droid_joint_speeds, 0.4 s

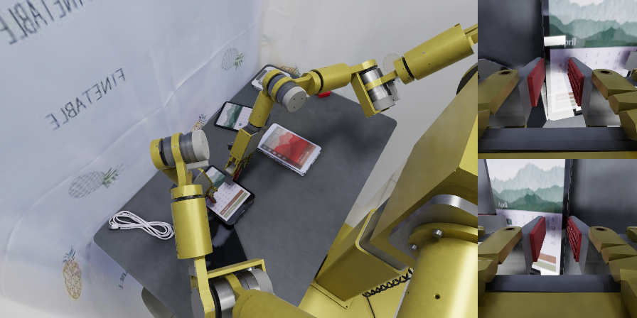R joints -51 108 -152 68 32 -75 -111, 478 77 45, 9 44 -89, -3 -89 -45, 26. L joints -128 -93 130 -82 -36 107 -46, 481 194 46, -8 -20 -98, -4 -98 21, 26. Camera 187 444 876, 32 -44 -84, -82 -58 0

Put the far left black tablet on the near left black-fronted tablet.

[-0.02, 0.00, -0.02, 0.02, -0.02, 0.01, 0.01, 0.71, 0.02, 0.03, -0.01, -0.05, -0.01, 0.02, 0.00, 0.71]
